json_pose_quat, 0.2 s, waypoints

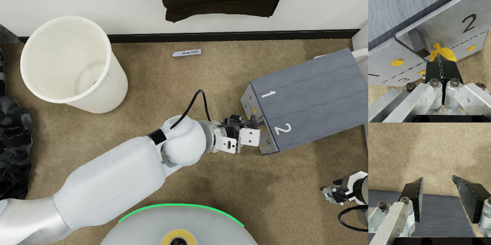R 273 -328 189, -1 0 -100, -42 91 0, 40. L 425 -149 151, 22 -65 -73, -94 4 -33, 0. Camera 306 1 860, 19 8 -98, 3 -100 -7
{"right": {"position": [0.273, -0.328, 0.189], "rotation": [0.002, 0.215, -0.977, -0.001], "gripper": 0.040}, "left": {"position": [0.425, -0.149, 0.151], "rotation": [0.133, 0.600, -0.710, 0.343], "gripper": 0.000}}

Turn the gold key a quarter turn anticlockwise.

{"right": {"gripper": 0.039}, "left": {"position": [0.431, -0.145, 0.151], "rotation": [0.125, 0.603, -0.709, 0.343]}}
